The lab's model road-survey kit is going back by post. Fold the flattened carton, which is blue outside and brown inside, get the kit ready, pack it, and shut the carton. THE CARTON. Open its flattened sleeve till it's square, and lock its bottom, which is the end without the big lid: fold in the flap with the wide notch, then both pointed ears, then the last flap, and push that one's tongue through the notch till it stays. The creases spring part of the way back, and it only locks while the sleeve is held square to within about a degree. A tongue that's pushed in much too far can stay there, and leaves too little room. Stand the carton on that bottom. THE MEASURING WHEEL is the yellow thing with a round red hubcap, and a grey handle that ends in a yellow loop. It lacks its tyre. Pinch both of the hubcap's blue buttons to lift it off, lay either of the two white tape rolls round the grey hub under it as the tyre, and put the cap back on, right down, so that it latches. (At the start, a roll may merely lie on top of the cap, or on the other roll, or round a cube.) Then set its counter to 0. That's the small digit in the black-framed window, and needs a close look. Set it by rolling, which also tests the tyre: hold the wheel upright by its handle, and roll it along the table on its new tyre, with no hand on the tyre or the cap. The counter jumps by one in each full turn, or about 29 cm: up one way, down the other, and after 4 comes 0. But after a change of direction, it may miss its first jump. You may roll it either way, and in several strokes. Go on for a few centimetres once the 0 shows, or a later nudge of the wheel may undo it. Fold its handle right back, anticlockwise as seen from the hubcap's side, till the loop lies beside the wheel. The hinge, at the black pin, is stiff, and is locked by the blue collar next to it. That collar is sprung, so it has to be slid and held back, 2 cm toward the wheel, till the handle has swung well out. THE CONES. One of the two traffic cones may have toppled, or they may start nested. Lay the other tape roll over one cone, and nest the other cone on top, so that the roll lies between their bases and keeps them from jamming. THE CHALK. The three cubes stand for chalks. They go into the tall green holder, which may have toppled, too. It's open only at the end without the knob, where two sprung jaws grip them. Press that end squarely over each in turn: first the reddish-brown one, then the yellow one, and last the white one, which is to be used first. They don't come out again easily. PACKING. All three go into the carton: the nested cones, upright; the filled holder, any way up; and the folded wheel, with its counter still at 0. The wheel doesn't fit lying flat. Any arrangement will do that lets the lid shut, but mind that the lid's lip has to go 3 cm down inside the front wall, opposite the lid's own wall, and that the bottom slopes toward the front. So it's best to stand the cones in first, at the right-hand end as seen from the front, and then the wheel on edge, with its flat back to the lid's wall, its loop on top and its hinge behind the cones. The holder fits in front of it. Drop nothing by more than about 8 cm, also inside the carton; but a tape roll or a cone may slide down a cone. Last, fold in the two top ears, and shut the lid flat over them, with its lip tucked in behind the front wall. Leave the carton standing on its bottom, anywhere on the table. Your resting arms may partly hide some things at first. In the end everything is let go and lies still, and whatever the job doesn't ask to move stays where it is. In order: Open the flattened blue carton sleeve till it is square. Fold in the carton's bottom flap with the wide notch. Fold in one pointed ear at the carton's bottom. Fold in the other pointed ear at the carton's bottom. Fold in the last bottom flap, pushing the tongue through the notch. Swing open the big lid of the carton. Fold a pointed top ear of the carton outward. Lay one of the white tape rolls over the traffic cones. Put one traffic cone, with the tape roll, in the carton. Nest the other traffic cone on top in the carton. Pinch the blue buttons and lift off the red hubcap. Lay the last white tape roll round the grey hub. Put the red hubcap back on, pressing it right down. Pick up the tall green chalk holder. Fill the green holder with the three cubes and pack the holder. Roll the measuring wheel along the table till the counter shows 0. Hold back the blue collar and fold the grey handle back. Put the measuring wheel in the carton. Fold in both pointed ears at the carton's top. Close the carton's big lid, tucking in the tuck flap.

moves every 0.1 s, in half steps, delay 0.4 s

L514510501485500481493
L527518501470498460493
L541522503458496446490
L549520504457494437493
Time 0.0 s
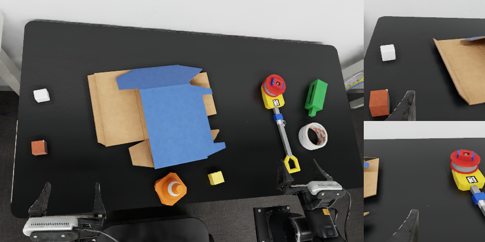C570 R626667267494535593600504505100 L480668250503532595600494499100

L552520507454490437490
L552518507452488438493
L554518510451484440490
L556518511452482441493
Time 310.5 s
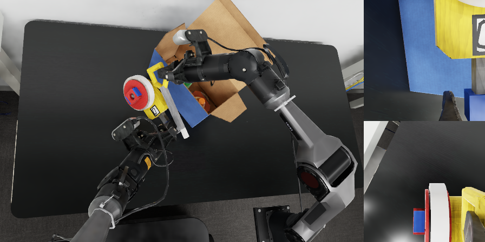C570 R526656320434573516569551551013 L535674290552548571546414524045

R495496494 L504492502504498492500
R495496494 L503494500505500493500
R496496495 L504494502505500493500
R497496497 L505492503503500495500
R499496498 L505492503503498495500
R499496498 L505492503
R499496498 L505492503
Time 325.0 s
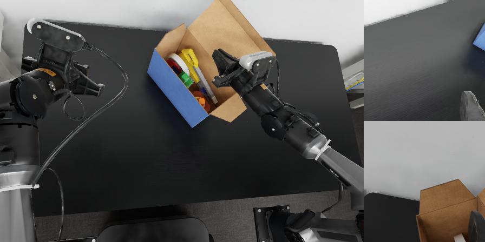C570 R560639330446524581584528547006 L483639311527576559594493466015

R552584444508504478500 L587522597519536495495
R536612450497500468500 L590528591521536494500
R523622453489496465500 L597534584521536494500
R518624452485494463500 L602536577521536491500
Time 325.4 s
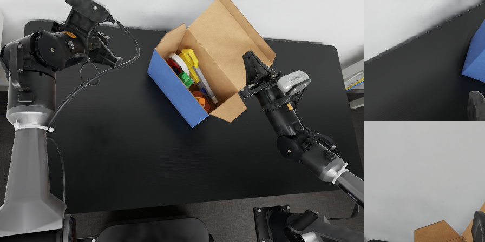C570 R574629321452497588584527547000 L495642333543569558584493446002

R516630450482492463500 L607542565521536491500
R515636446478490461500 L612544555520536489500
R516636440478488461500 L617550542520538489500
R516634438477486462500 L619552532520538489500
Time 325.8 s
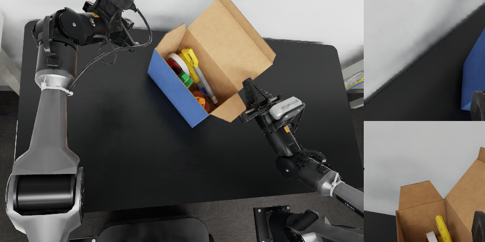C570 R578644313451506587587517547000 L507649346555563555573495432000

R511592457486490473500 L584532514514528491500
R507558474490494482500 L548510502507516496500
R505532488494496489500 L520490496504506499500
R505532488492498491500 L510482497
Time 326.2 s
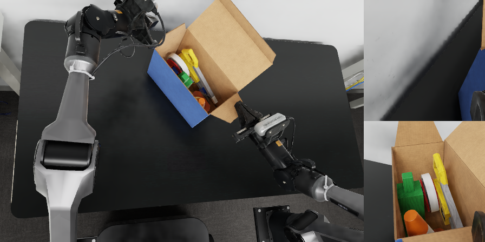C570 R581664304450525583586506550000 L524659356568554549560499420000

R507532489492498491500 L507484496
R507532489491498492500 L503484497
R508532491491500492500 L503484497
R507532489491500492500 L503484497
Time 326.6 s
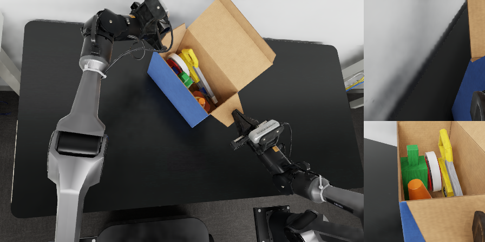C570 R581669301449529581585502553000 L532664357573551545552500415000

R507532489490500490500 L503484497
R508532491491500492500 L503484497
R508532491491500492500 L504484499
R508532491491500492500 L503486497
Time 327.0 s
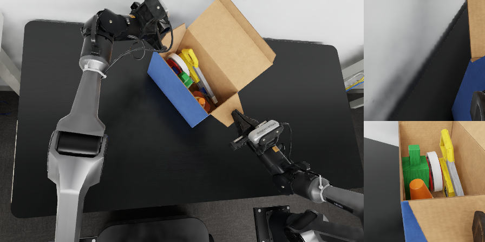C570 R581669301449529581585502553000 L532664357573551545552500415000

R508532491491500492500 L503488497
R508532491491500492500 L503488497
R508532491491500492500 L504490499
R508532491491500492500 L504492499
R508530491491500492500 L504492499
R508528491491500492500 L504492499
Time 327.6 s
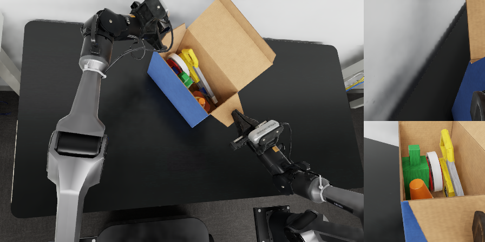C570 R581669301449529581585502553000 L532663357573551545552500415000

R506528492491500492500 L504492499
R505528491491500492500 L504494499
R505528491491500492500 L504492499
R508528491491500492500 L504494499
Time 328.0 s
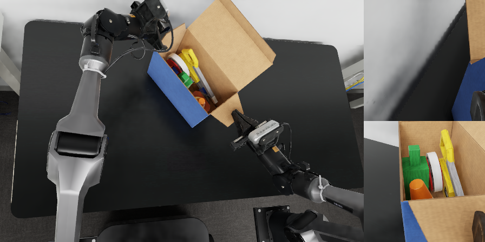C570 R581669301449529581585502553000 L532663357573551545552500415000

R508528491491500492500 L503494500
R506528492491500492500 L503492500
R506528492491500492500 L504492499
R506528492491500492500 L504494499
R506528492491500492500 L504494499
R500508503488500489500 L504494499
R491488515486500489500 L504492499
R483468524479500484500 L514490486
R477450529476500483500 L525486474502502499500
R472446541476502483500 L535492464500506503500
R469446551479504484500 L541498461499508506500
R461462553484502490500 L539510463498510507500
R452480549488500495500 L541522461496512508500
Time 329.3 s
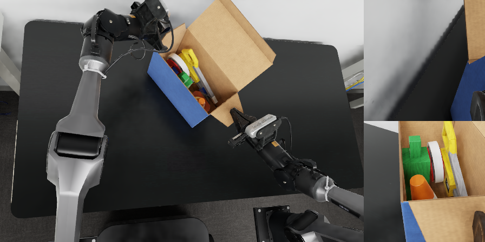C570 R580669303451541577584500554000 L532662356573551545552500415000

R454504545493500501500 L538536464495512509500
R460516543 L533544468495512512500
R471518534 L527550473496512511500
R480512529508502506500 L523556478496512511500
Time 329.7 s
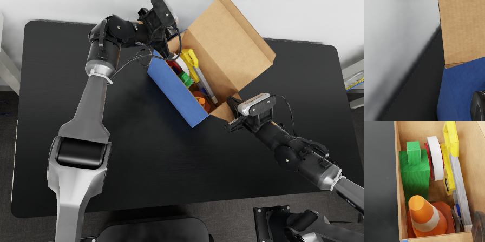C570 R574665310456557570585499553000 L537662351574552543550500413000

R486498521508502506500 L517546483496510508500
R491490515507500505500 L514536486495508507500
R495488509505500503500 L511536488494506505500
R495488509 L510534487494506505500
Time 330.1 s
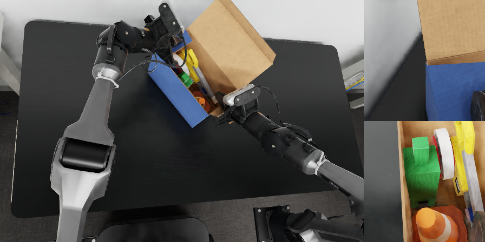C570 R569671314457561567584500554000 L540665348574555539546501411000

R495488509504502505500 L510534490494506505500
R496488508504502505500 L510534490494506505500
R496488508504502505500 L510534490494506505500
R496488508 L510532490494504505500
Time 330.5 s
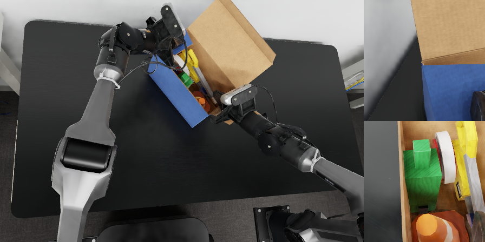C570 R568672315456559568584500555000 L541666347574556538545502411000

R496488508 L508532488494506505500
R496488508 L508532488494506505500
R496488508 L508532488494506505500
R496488508 L508532488494506505500
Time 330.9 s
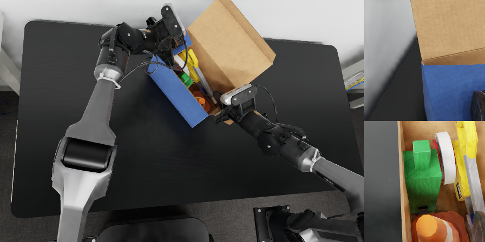C570 R568672316456559568584500555000 L541666347573556538545502411000

R496488508 L508532488494506505500
R496488508 L508532488494506505500
R496488508 L508528491495504504500
R496488508 L505520493
R496488508 L503512495
R496488508 L502508496
R498488507 L502508496
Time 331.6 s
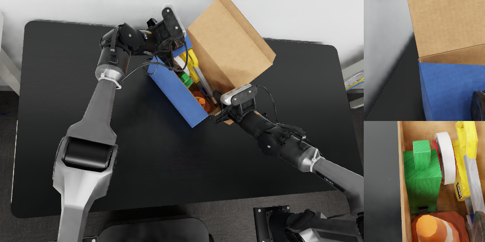C570 R568672316456559568584500554000 L542669347573558537544502410000

R499488508 L502508496
R496488508 L502508496
R496488508 L502508496
R496488508 L502508496
R498488507 L502508496
R498488507 L502506496
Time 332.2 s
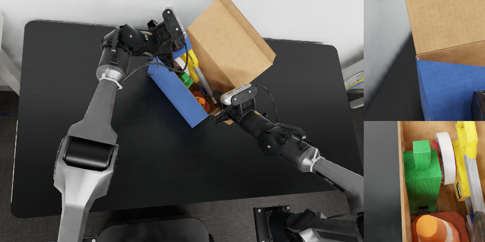C570 R568672316456559568584500555000 L542669346573558537544502410000

R496488508 L500504497
R496488508
R496488508
R498488507
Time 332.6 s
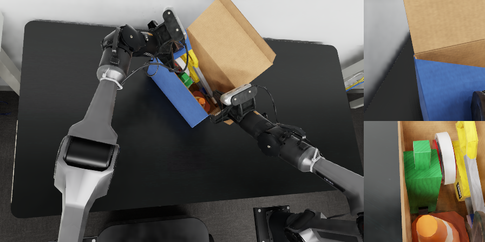C570 R568672316456559568584500555000 L542670346573558536543501410000

R517462486505502506500 L474482477
R535438464506502508500 L449466457
R554424440510502510500 L430450443
R566418433513502510500 L416432445
R573430425517502512500 L421424441504488502500
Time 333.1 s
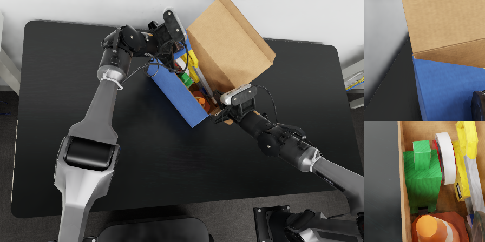C570 R568672315456559568584500554000 L542670345573559535543501410000

R576444420519502510500 L430422433504482505500
R567480427521500514500 L446432418502470509500
R556508442524500514500 L454444409499460514500
R530534467524500517500 L466458445502466512500
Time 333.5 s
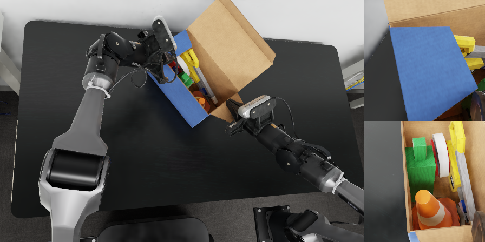C570 R578662304454554570584501554000 L532666332572562531541498409000

R511544488527500517500 L480466482505478506500
R495538512525500515500 L485470510508488501500
R489530527524502514500 L487474516509490498500
R472502548519504510500 L490472516509492498500
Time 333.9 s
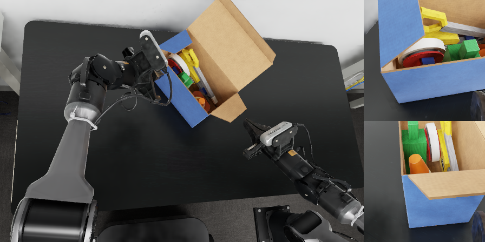C570 R589667291452548574584501554000 L526660316563568537553497415000

R460480561516502507500 L490470516509492498500
R455456562512502505500 L488468517510492497500
R460442559511502504500 L488468517510492497500
R467432548497502497500 L488468517509492498500
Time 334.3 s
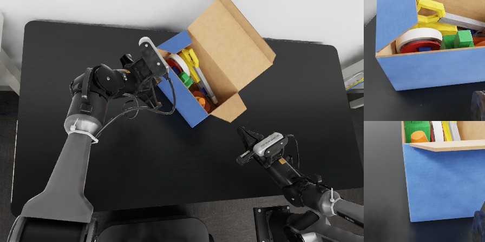C570 R587677293450540576584502554000 L525660315562569538554497416000

R473420540488502492500 L490468519510492497500
R476424546480504485500 L490468519510492497500
R476436553476508481500 L490468519512492498500
R463456553480504485500 L490468519510492497500
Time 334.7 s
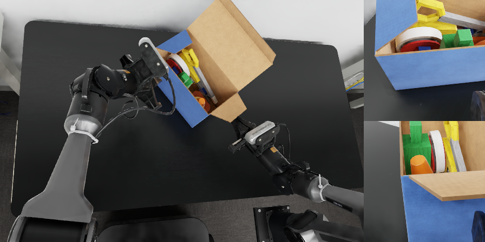C570 R581673301450539577584501554000 L525660315562569538555497416000

R448466547485498494500 L490468519510492497500
R446490547494496502500 L490468516509492498500
R450508546 L490468516509492498500
R465520536505498503500 L490468516510492497500
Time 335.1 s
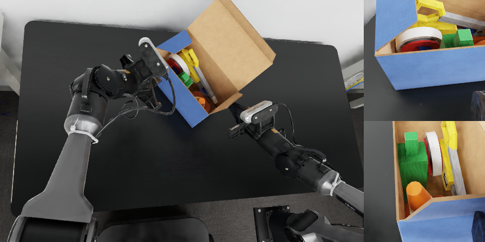C570 R577666308458556571585499552000 L525660315561569538555497416000

R476526527505500503500 L490468516510494497500
R486516517 L490468516510494497500
R490506510 L491466518510492497500
R494498505 L491466518510492497500
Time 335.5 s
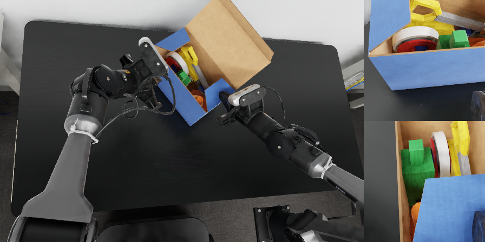C570 R570668314457560568585501553000 L525660315561569538555497416000

R495496504 L490466519510492497500
R497498503 L491466518510492497500
R497498503 L491466518510492497500
R497496503 L491466518510492497500
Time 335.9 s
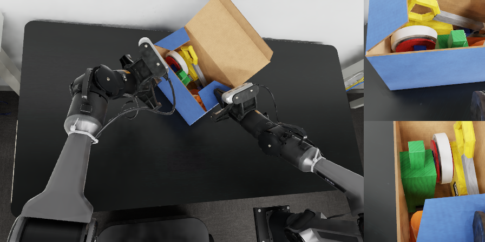C570 R568671316456558569585501553000 L525661315561569538555497416000

R497496503 L490466519512494498500
R497498503 L491466518512494498500
R497498503 L490470516509494498500
R497498503 L491474515509494498500
R497496503 L491474515509494498500
R497496503 L491474515509494498500
R497498503 L491476515506494498500
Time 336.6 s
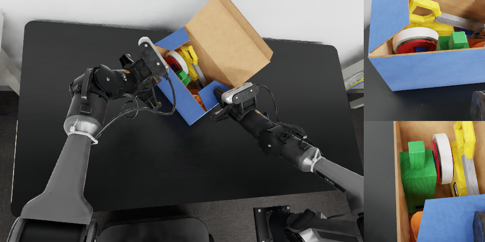C570 R568671316456558569585501553000 L525660315561569539555498417000

R497498503 L491476515506494498500
R497496503 L493476514506494498500
R497496503 L493476514506494498500
R497496503 L493476514506494498500
R497496503 L493476514507496499500
R497496503 L493476514507496499500
R498498501 L493476514507496499500
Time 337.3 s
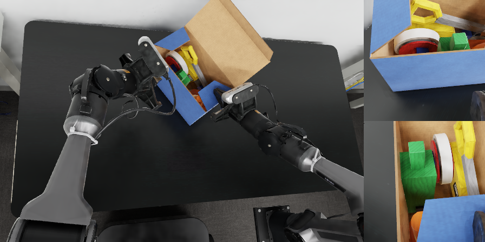C570 R568671316456558569585501553000 L525659315561569539555498417000

R498498501 L493478514507496499500
L493478514507496499500
L493478514507496499500
R516476479501494504500 L493478514507496499500
R532456461501492507500 L493478514507496499500
R535458461501492507500 L492480512506496498500
R554458458501498502500 L494486508504496499500
R570456456502502499500 L497492505
R589456473503514500500 L497494505
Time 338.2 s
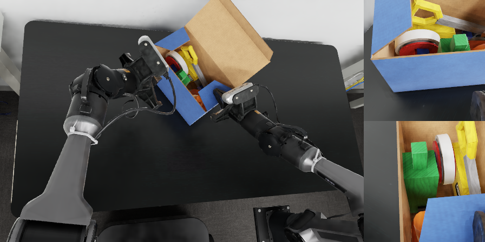C570 R569670315454558568584502555000 L525659316561568540556499417000

R599458494503526500500 L498494504
R603462534501542507500 L497496503
R606464560497554513500 L497496503
R599466571492562522500 L497496503
